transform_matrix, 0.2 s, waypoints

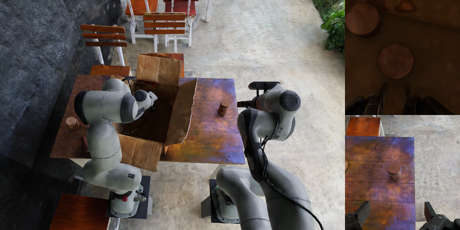R 356 -338 399, 50 -1 -87, 3 -100 3, 87. L 508 229 27, 28 3 -96, 9 -100 0, 32. Camera -188 20 1242, 49 2 -87, 5 -100 0
right matrix: 0.867 0.028 0.498 0.356 0.037 -0.999 -0.009 -0.338 0.497 0.026 -0.867 0.399; gripper: 0.087
left matrix: 0.956 0.086 0.280 0.508 0.082 -0.996 0.025 0.229 0.281 -0.001 -0.960 0.027; gripper: 0.032

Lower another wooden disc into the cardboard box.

left matrix: 0.956 0.084 0.280 0.511 0.081 -0.996 0.025 0.228 0.281 -0.001 -0.960 0.026
